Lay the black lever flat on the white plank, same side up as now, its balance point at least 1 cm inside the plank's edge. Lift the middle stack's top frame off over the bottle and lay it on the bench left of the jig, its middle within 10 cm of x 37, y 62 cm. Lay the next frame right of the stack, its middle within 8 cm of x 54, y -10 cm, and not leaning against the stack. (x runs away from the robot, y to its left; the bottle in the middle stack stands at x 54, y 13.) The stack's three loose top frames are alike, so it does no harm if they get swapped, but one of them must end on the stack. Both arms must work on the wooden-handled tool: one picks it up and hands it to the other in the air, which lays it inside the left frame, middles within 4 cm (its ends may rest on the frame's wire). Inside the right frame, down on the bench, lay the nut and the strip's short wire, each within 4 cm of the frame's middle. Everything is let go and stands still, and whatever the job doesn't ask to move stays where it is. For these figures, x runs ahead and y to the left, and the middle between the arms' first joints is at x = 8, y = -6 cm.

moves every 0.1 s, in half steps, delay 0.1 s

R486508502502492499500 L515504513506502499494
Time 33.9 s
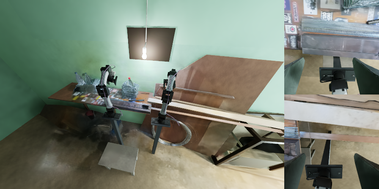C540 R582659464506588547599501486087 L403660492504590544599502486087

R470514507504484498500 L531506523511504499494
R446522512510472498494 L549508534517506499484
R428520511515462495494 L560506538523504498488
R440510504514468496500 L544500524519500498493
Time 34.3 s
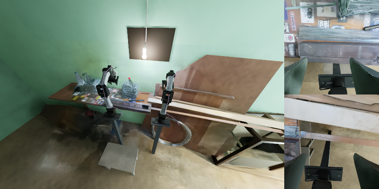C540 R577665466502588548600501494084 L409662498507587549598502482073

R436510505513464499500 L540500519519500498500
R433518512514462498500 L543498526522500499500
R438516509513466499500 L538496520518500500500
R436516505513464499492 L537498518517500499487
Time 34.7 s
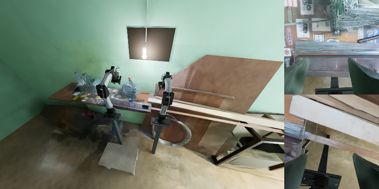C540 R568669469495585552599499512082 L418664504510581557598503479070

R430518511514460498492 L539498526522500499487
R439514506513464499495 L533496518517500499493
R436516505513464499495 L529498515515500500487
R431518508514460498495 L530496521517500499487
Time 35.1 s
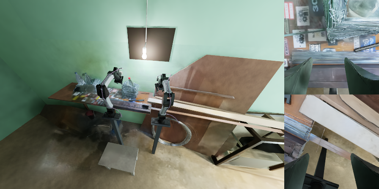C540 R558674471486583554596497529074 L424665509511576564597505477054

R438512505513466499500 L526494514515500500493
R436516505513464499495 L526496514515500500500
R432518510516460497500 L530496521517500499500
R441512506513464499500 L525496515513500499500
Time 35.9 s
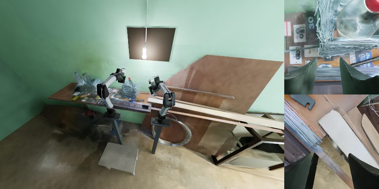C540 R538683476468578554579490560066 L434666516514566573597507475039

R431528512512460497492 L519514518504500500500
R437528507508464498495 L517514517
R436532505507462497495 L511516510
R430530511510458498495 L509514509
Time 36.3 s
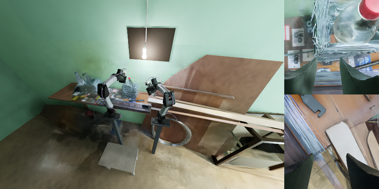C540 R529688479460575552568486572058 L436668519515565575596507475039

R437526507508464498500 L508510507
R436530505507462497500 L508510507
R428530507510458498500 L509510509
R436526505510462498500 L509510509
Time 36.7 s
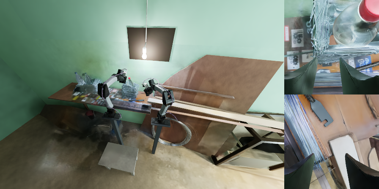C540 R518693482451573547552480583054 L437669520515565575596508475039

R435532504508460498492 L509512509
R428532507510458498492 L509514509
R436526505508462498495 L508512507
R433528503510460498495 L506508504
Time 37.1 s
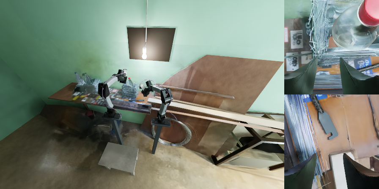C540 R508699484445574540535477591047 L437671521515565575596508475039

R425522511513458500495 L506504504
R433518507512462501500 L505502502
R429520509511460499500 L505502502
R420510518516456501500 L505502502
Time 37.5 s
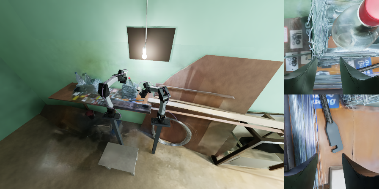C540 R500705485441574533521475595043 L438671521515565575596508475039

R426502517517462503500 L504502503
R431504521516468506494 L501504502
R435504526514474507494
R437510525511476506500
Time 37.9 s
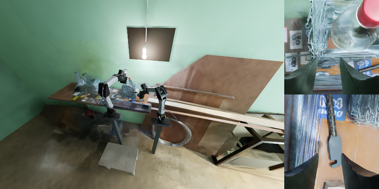C540 R491711487437574526505471596039 L438671521514565575597508475039

R443508520510480507500
R449496519510482507500
R456490518510488507500
R460488519511490508500
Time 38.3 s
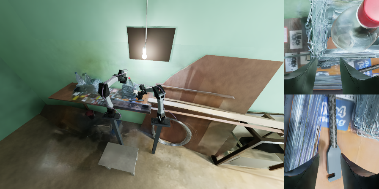C540 R486717489436574522498470595037 L438671522514565575597508475039

R464490517508492507500
R467494515507492506500
R467494515507494506500
R466490518508494507500
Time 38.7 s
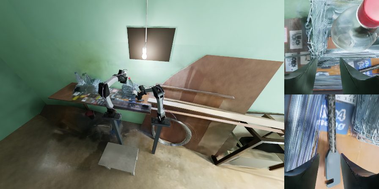C540 R484719490435573522497469595037 L438671522514565575597508475039

R468490517507494506500
R472486515505494506500
R471480514507494506500
R474476514508494507500
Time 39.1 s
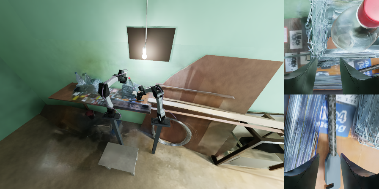C540 R483721490436573521497470595037 L438671522514565575597508475039

R473474513508496507500
R475476514508496507500
R476478511507496506500
R482482508504496505500
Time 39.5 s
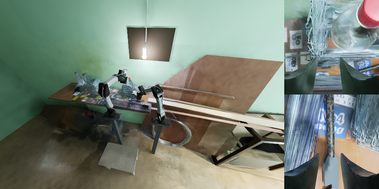C540 R482720491435572522497468595037 L438671522514565575597508475039

R486490504
R494496501
hold
hold
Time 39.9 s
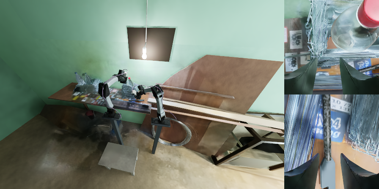C540 R480718492433571522496467594037 L438671522514565575597508475039

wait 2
R497516504 L495504503503500505500
R496532506 L491506504502498510500
R498546505 L486510507505498515500
R504554498 L480510509506498522500
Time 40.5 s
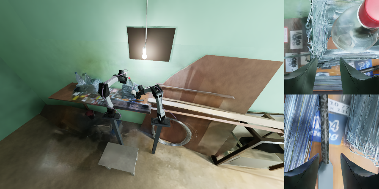C540 R478720494432569523496465593037 L438672522513564576597509476039

R508548494 L479514507505500520500
R512542488494500496500 L481512507504500518500
R515542484493500494500 L486514504501500513500
R516544482493500494500 L490512502502500508500
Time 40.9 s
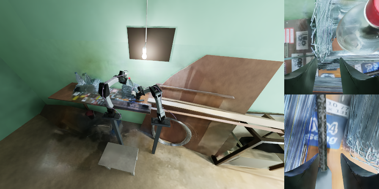C540 R477723496431568524496463593037 L436674523508563577596516477039

R518546481493500494500 L494510501501500506500
R519546480493502494500 L494510501
R519542480491502495500 L496506500
R518536478491502495500 L496506500
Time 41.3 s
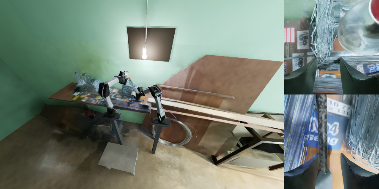C540 R477726496431568524496463593037 L436676523507563577596518477039

R518532481491502495500 L496502500
R518528481491502495500 L496500500
R518528481491502495500 L496500500
R518528481491502495500 L496500500
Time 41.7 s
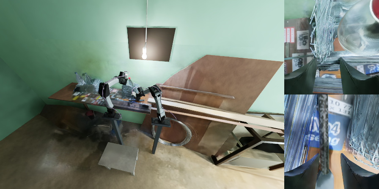C540 R477727496431568524496463593037 L436677523507563577596518477039

R515522484493502494500 L495500498
R510512493 L496500500
R507510497497502499463 L496500500
R505512497499502498463 L496500500
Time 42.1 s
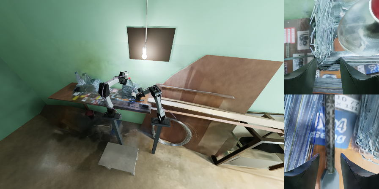C540 R478729494432570522495465594027 L436677523507563577595519477039

R505510497499502498484 L497500499
R505510496497502499486
R505512497496502497486
R507510497496502497486
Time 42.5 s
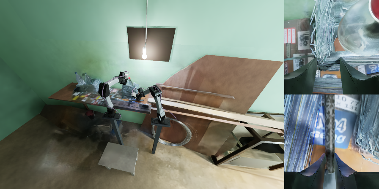C540 R478729494432570523495465593015 L436677523506563577595519476039

R506496495
R506482493
R505456491
R501434493
R496432500
R489426510509502505500
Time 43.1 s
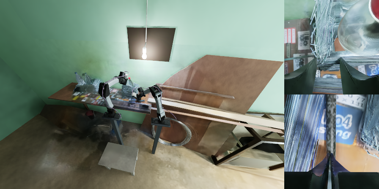C540 R480729491435574519494471595001 L436677523506563577595519477039

R482412517512500507500
R479398521516500510500
R500500500500500500500 L500500500
R500500500
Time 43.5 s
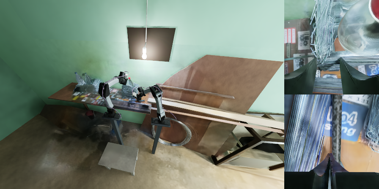C540 R481727489436575516493474596000 L436677523506563577595519477039

R501504497
R498494501
R497488504
R497488504
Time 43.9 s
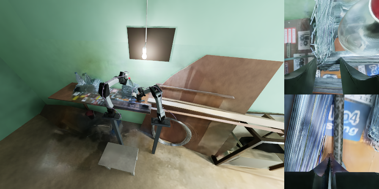C540 R482729488437576515493475597000 L435677523506563577595520477039

R496472506502500504514
R495456509502500504507
R485458525501502511533
R472456544504502518527
R467458544504502518517
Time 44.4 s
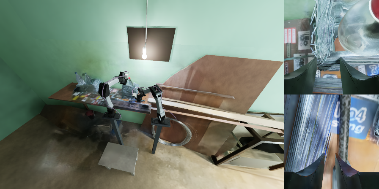C540 R482729487438577512493479597027 L435677523506563577595520477039

R478480534504502514500
R485490525502502510500
R489490523504500509500
R491494519503500507500
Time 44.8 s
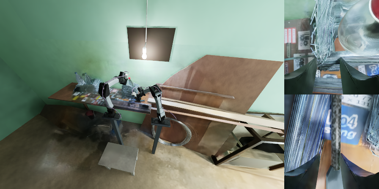C540 R480729489434575512494479598035 L435677523506563577595520477039

R491496519505502506500
R494496516504502505500
R497500512
R500506509
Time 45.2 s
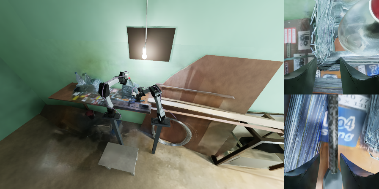C540 R479729491433573514494477597035 L435677523506563577595520477039

R500508509
R501504506
R501500506
R501496506
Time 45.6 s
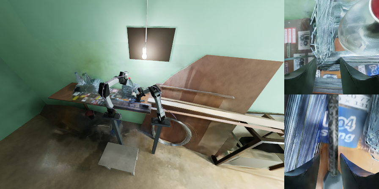C540 R479731491433573514494477597035 L435677523506563577595520477039

R501496506
R501496506
R503498505
R502498504
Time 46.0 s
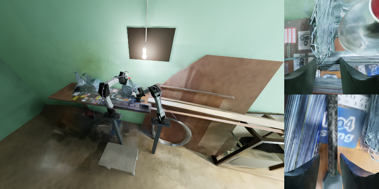C540 R479731491433573514495477597035 L435677523506563577595520477039

hold
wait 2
R505500502500498500500
R511500504
R508500503
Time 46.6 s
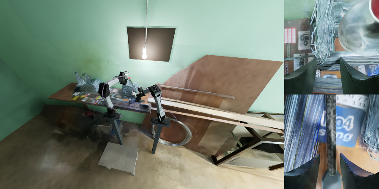C540 R479731492433572515496477597035 L435677523506563577595520477039

R504500500
hold
hold
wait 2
R501502497500496500465
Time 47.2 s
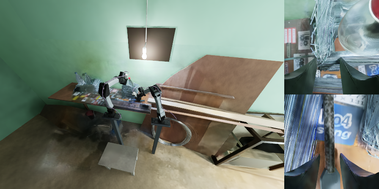C540 R480730493432572515496477597035 L435677523506563577595520477039

R501504497500496500465
R501504497500498500484
R499504498500498500483
R501504497500498500483
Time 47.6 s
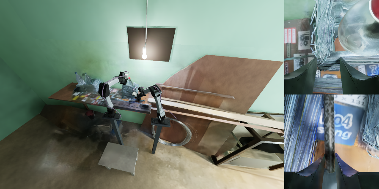C540 R480730493432572514495477597018 L435677523506563577595520477039

R501504497
R501504497
R501504497
R502504499
R502504499
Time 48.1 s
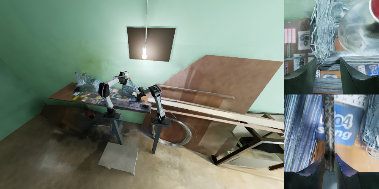C540 R480730493432572514494476597018 L435677523506563577595520477039

R502504499
R502504499
R500504500
R502504499
R502504499
R502504499499502498514
R500504500499502498505
hold
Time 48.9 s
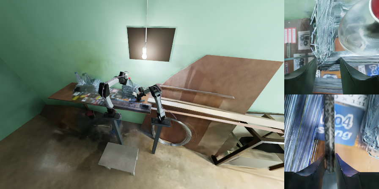C540 R480732492432572513494477597026 L435677523506563577595520477039

R497494504
R497494504
R498494505
R498494505
R498494505
R498494505
R498494505
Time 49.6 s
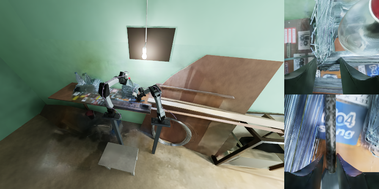C540 R481732492432573513494477597023 L435677523506563577595520477039

R498494505
R498492505501500502477
R498492505501500502477
R497494504501500502483
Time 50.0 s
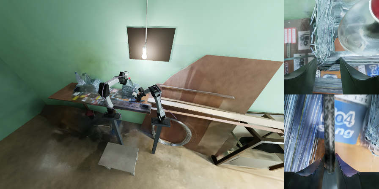C540 R481732492433573514495477597019 L435677523506563577595520477039

R496494502501498502482
R496494502501498502482
R496494502
R496494502
R495494503
R495494503
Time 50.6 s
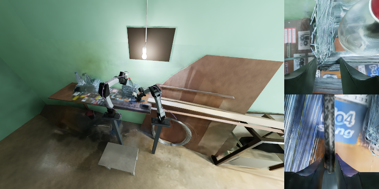C540 R481732492433573513495477597019 L435677523506563577595520477039

R494478505
R490462507
R487446510
R483430517507500506490
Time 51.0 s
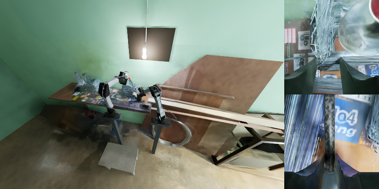C540 R482732491435575511494481598019 L435677523506563577595520477039

R481410525511500508490
R478388528514500511490
R476378529517500512490
R478370528519500513490
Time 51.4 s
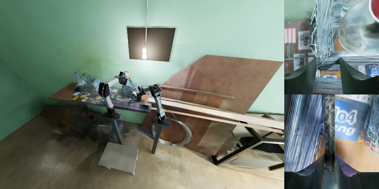C540 R482727491437577507494485599019 L435677523506563577595520477039

R479384525519500513490
R480398523520500515490
R481412520519500513490
R485422516517500512490
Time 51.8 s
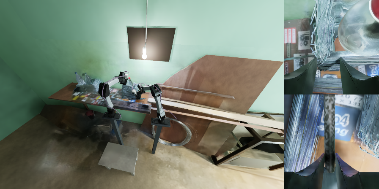C540 R481722492437577508494485599019 L435677523506563577595520477039

R483422517517500512490
R483422517519500513490
R485428516517500512490
R487444510513498509490
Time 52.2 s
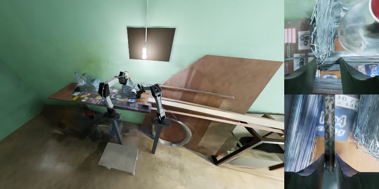C540 R480717493435575510495482598019 L435677523506563577595520477039

R490472507507498506490
R496496500
R497510495
R497510495
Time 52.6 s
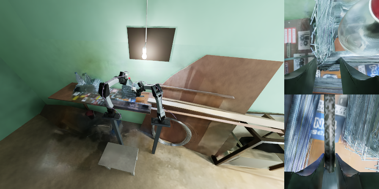C540 R479711495433572514495477597019 L435677523506563577595520477039

R521512493 L500484500
R543514489 L500470500
R570516485497504499490 L502460504
R594518483497506499490 L503450507505502497500
R590516489497508499490 L505454506507502497500
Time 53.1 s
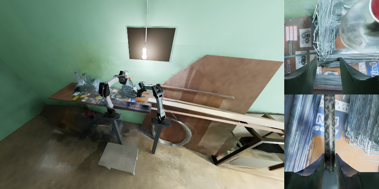C540 R484711493432572515496477597019 L435674523505565576595520477039

R588514490497516499490 L505468506507502497500
R587512488496524500490 L505480506
R577514486493524499490 L504486505
R584516487492526497490 L504486505
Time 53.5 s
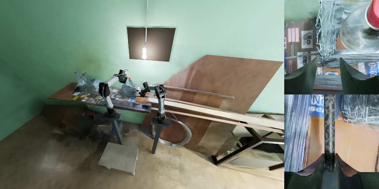C540 R499710493434571523507475597019 L435671523505564577595520477039

R592520490492528497490 L504486505
R595524486491528495490 L504486505
R598526487491524495490 L504488503
R599526485491518495490 L504492503
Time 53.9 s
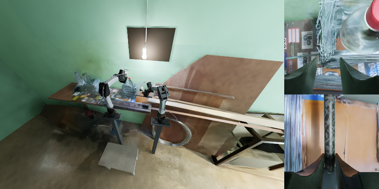C540 R510709493436571530518476595019 L435670523505564577595520477039

R594528480491512495490 L503496501
R592530475492506497490 L503496501
R588532470493498499490 L503496501
R580530469494494501490
